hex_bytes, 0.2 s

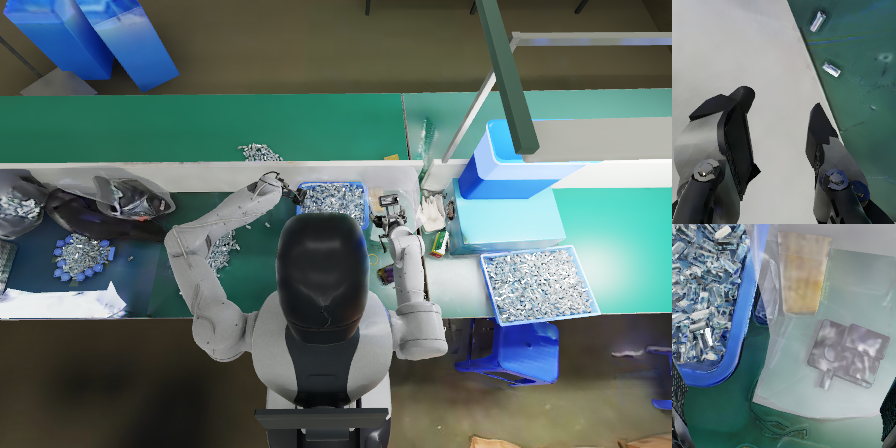R 193 1130 504, -16 59 79, 98 2 18, 121. L -237 1184 630, 2 86 51, -38 47 -79, 28. Camera 1319, 0 93 37, 100 0 0

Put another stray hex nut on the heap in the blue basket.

8008008008008008000007BE82D85480D8449D6C2B
